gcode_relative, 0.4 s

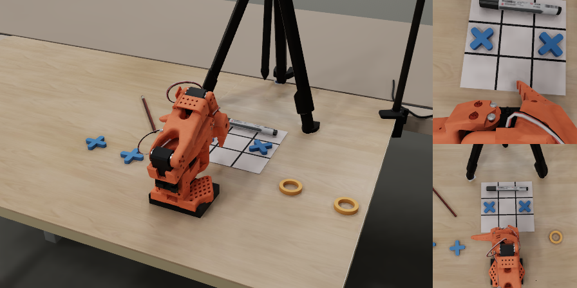R 117 11 43, 50 2 -87, 9 -100 2, 114. Camera -677 -368 565, 78 36 -51, 42 -91 0

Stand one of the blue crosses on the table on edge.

G91 G1 X-0.4 Y11.9 Z-3.1 A0.2 B3.1 C3.3 S107.8
